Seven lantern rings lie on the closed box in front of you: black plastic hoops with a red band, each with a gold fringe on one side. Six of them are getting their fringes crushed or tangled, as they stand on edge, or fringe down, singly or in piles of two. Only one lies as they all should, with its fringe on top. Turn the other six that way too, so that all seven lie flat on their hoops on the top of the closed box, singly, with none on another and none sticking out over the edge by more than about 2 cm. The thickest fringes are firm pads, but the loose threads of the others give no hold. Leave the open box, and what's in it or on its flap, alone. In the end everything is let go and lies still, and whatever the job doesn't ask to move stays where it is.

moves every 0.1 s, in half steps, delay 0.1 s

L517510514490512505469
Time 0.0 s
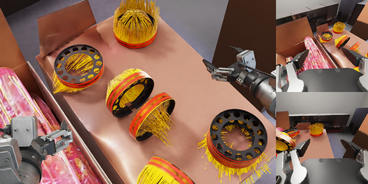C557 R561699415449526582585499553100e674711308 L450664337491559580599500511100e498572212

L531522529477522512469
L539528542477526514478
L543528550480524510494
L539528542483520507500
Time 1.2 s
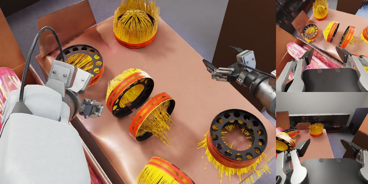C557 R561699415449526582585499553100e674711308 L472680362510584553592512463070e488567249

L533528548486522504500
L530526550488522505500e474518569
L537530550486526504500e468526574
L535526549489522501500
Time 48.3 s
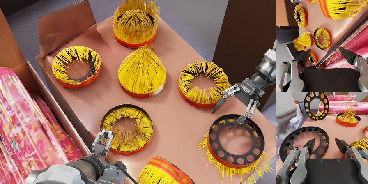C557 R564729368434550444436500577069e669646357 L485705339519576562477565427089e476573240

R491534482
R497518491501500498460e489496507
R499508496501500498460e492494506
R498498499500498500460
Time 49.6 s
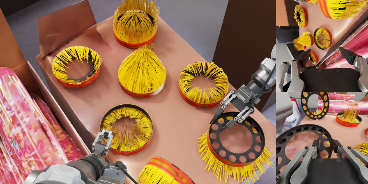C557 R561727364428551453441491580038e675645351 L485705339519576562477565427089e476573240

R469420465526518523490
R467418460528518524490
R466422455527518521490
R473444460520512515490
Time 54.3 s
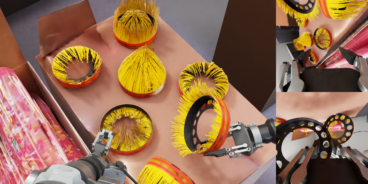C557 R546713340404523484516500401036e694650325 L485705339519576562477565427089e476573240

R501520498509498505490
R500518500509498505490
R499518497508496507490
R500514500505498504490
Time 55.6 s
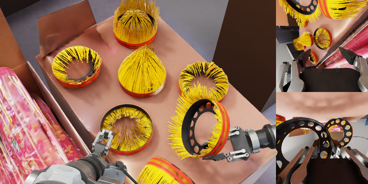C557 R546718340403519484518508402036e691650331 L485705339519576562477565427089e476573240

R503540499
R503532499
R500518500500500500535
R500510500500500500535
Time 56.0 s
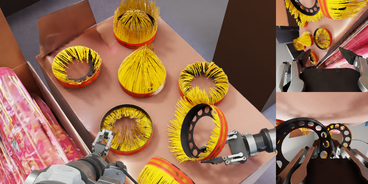C557 R546724339403519484518508402041e689650335 L485705339519576562477565427089e476573240

R504506501501500498528
R506504500501500498510
R524502504499502489500
R541500505498506480500
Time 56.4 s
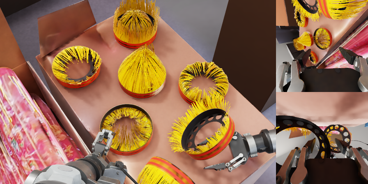C557 R548726339404523483519507402069e691650330 L485705339519576562477565427089e476573240

R554500509499510477500
R561506507500508475500
R539502508501506484500
R539504510503506484500
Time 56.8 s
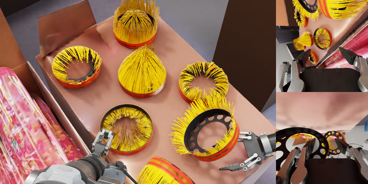C557 R560728341408538489514503401069e699651312 L485705339519576562477565427089e476573240

R554518507501504477500
R548514509500506481500
R548516509500506479500
R559524504500506473500
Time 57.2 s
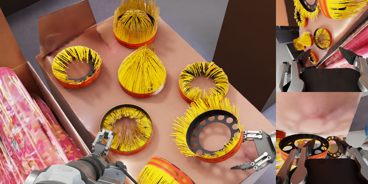C557 R570733342415553491511501401069e701653301 L485705339519576562477565427089e476573240

R542514507502504482500
R530510505502502488500
R535518503500500485500
R537514503500500485500e500508473
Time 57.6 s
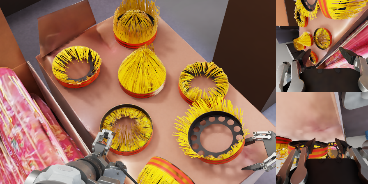C557 R579737342423563493509500400069e702653294 L485705339519576562477565427089e476573240

R534506505502500486500e501510471
R537498508502502488500
R542494507501500490500
R544472508502500494500
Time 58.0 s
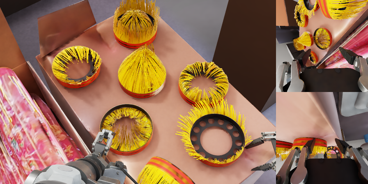C557 R587737343429570493510500400069e702654287 L485705339519576562477565427089e476573240

R542448507
R545422510
R549406512
R531440514
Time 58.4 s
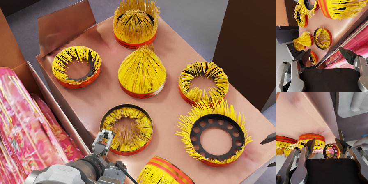C557 R596724343430570492510498401069e701655277 L485705339519576562477565427089e476573240

R511480512
hold
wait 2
R474492502507492498500 L494476500504498501500
R448488504514482496500 L488452498510496503500
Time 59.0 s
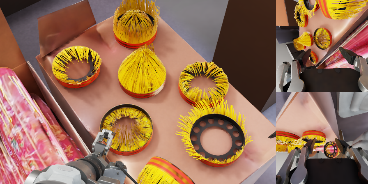C557 R596721345430571494510501401069e701656277 L485704339519576563477565428089e477573238

R431486499516478497500 L466448495511494504500
R427488498514480496500 L452454491510494503500
R428490494511482497500 L444456490510494503500
R429492492511482497500 L436464490509494505500
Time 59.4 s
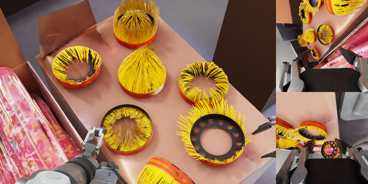C557 R582719345433574492524511404069e701655293 L478694337516572568478570432089e481572229

R428494489511482497500 L430474490509494505500
R428492487511480497500 L430480488510494503500
R428494487509480497500 L430484488508494502500
R428494489509482499500 L428488487508494502500
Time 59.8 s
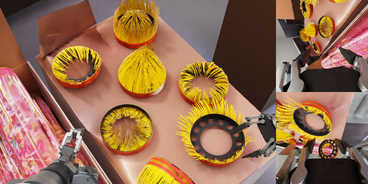C557 R566717344436576489538519409069e697651317 L463690334511568573478573435089e481575221

R430494490509482499500 L428490487510494503500e476524469
R433496491509482497500 L442494490510494503500e478524470
R431496492511482497500 L456494494510494501500
R431494492511484499500 L462496494508496502500
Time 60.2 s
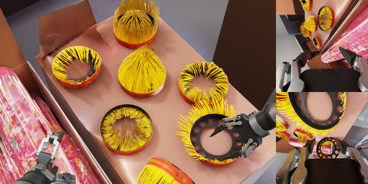C557 R553716342438577487548524416069e688646335 L454689332508563577479577439089e478578217

R431494492509484499500 L477498495
R431494492509482497500e418452585 L490498499
R430494494511482497500e414448577 L496498501
R436492496511484497500
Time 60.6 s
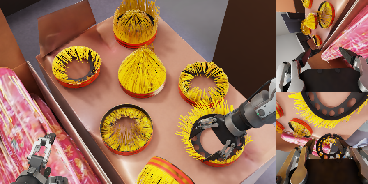C557 R539715340441579485558529424069e673640352 L451689332507562578479577440089e477579216

R443492494507486498500
R451492497506488500500
R460492500506490500500e450466526
R469494498504492499500e457464518
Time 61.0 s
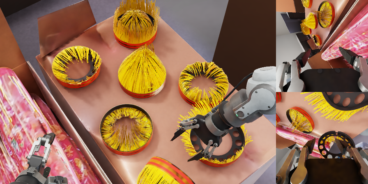C557 R529713339443580483565532431069e660634361 L451689332507562578479577440089e477579216

R477494501504492499500
R481496500504492499500
R485496500504492499500
R485494500504492499500
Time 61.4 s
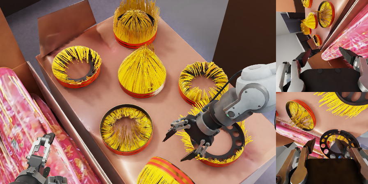C557 R525713339445581482569533436069e654629364 L451689332507562578479577440089e477579216

R485492500504492501500e478474503
R485492500504492501500e479472501
R489496503504494499500
R494498500
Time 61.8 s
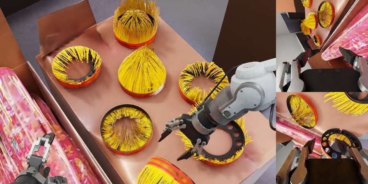C557 R522711338445582482572535441069e650626364 L451689332507562578479577440089e477579216

hold
hold
hold
R483514486
R467526471
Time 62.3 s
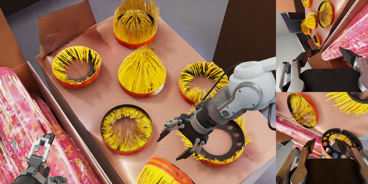C557 R520712338445582482572536441069e647625365 L451689332507562578479577440089e477579216

R464532461501500498500
R467526466e434484516
R479516474e454478506
R488514486
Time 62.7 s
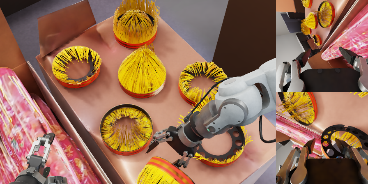C557 R514717331445582482573536442069e637624369 L451689332507562578479577440089e477579216

R483514488
R489512488
R497504495499500497460e486486498
R500500500499500497460e491484495
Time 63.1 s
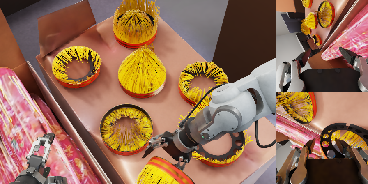C557 R512718329446582482573535441059e632623370 L451689332507562578479577440089e477579216

R499500504502500501460
R499502502500502500474
R503502499500500500480
R503502499500500500480
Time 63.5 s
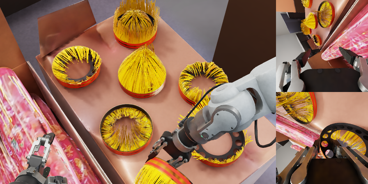C557 R512718330446582483573536441035e632622369 L451689332507562578479577440089e477579216

R501502498500500500480
R501494496
R500486494
R498474487485494501490
R492462487471490505490e525496493
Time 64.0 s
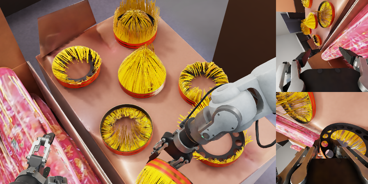C557 R513716326447582477575532442035e633621369 L451689332507562578479577440089e477579216

R489474507481496507490e519496493
R493492515
R498498506
R497496503
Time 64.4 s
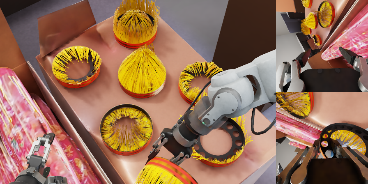C557 R511713327446578469575529441035e635621368 L451689332507562578479577440089e477579216

R497496503
R497496503
R499498504
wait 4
R494490487487496502490
R488480473471490505490
R483498474465488505490
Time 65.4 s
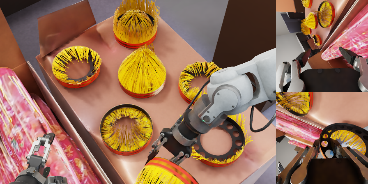C557 R510711323446572457578524442035e634625370 L451689332507562578479577440089e477579216

R483520480465488504490
R485536481463488503490
R487542481463488503490
R488544484464488501490e457560518
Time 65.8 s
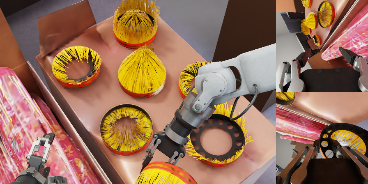C557 R507715319448558437582513445035e630635373 L451689332507562578479577440089e477579216

R488542484466488502490e451560516
R490538491466488502490
R494530494465486499490
R492522499479494500490
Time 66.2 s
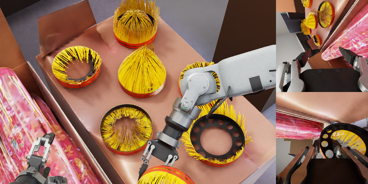C557 R507722315456539419588501453035e622646375 L451689332507562578479577440089e477579216

R489516501
R497506497499500502535
R499504496500498500535e489492501
R501504498500500500529e489488501
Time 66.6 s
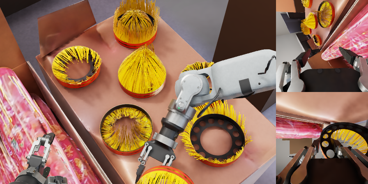C557 R505724315456537418588500452059e620650375 L451689332507562578479577440089e477579216

R503502503500500500511
R512502514506500496500
R517502526513500492500
R524510543523500488500
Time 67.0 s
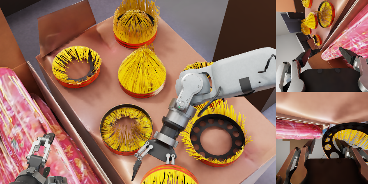C557 R507725319456542421588500452069e619645375 L451689332507562578479577440089e477579216

R532520552526498485500
R534526557526500483500
R532530557528500484500
R523520539518500489500e496462494
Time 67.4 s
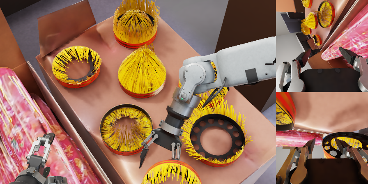C557 R514730332463563432588500452069e620636374 L451689332507562578479577440089e477579216

R522522536518500489500e489462494
R527534547525498487500
R528530545528498486500
R522524535526500485500
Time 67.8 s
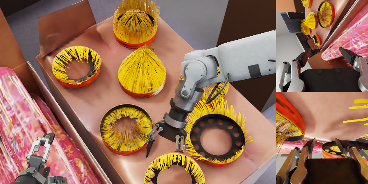C557 R519736341469577444588501452069e619628373 L451689332507562578479577440089e477579216

R521514528523500486500
R519508525521498488500
R519502531518498489500
R522500536518500489500
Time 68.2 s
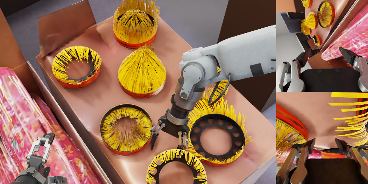C557 R522738347475585455588501453069e618622371 L451689332507562578479577440089e477579216

R521474532511500493500
R516446522
R514416528e524444476
R512400533e526438471
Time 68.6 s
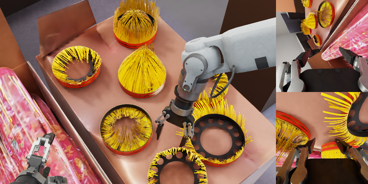C557 R526725353478588458588500453069e621614367 L451689332507562578479577440089e477579216

R514394536502502501520
R511394531502502501520
R503434516501500503515
R496476507
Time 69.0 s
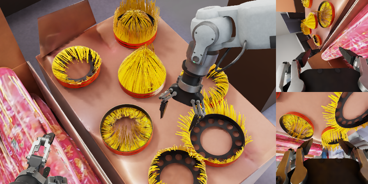C557 R528709359477588459588501453089e625606363 L451689332507562578479577440089e477579216

R501500496e493492496
R501502496e492492498
hold
hold
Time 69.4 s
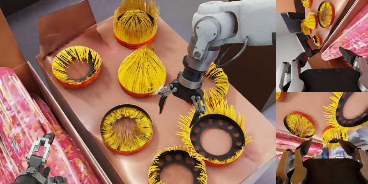C557 R528709359477588459588501453090e625605363 L451689332507562578479577440089e477579216

hold
hold
hold
hold
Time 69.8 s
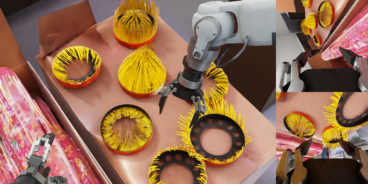C557 R528709358477588459588501453090e625605363 L451689332507562578479577440089e477579216

hold
hold
hold
hold
